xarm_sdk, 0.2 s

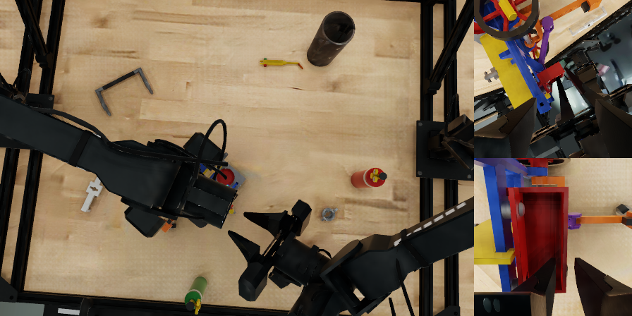R 129 -86 122, 1 0 -100, 80 -60 0, 14. L 192 32 153, -40 -84 -37, 68 -55 49, 43. Camera 148 21 756, -12 -1 -99, -7 100 0
right.set_servo_cartesian([128.6, -86.0, 121.7, 179.7, -0.2, 53.2])
right.set_gripper_position(147)
left.set_servo_cartesian([192.3, 31.7, 152.9, 127.5, 52.1, 5.5])
left.set_gripper_position(459)

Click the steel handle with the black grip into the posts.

right.set_servo_cartesian([127.8, -85.8, 124.8, 179.8, -0.5, 53.4])
right.set_gripper_position(155)
left.set_servo_cartesian([192.2, 31.8, 152.7, 127.6, 52.0, 5.7])
left.set_gripper_position(465)
